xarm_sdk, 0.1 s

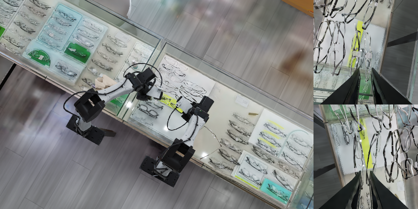R 354 -201 45, 12 32 -94, 98 -20 6, 20. L 326 4 53, -1 -44 -90, -96 -23 13, 26. Camera 133 -139 1522, 11 6 -99, 48 -88 0
right.set_servo_cartesian([353.9, -201.1, 45.1, 176.3, -20.0, 79.7])
right.set_gripper_position(172)
left.set_servo_cartesian([326.3, 3.7, 52.9, 172.0, -25.2, -73.1])
left.set_gripper_position(226)

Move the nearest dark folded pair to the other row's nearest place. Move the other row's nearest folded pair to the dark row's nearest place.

right.set_servo_cartesian([345.6, -201.1, 34.6, 177.9, -19.7, 79.2])
right.set_gripper_position(175)
left.set_servo_cartesian([325.5, 4.3, 42.7, 170.7, -24.2, -72.5])
left.set_gripper_position(222)
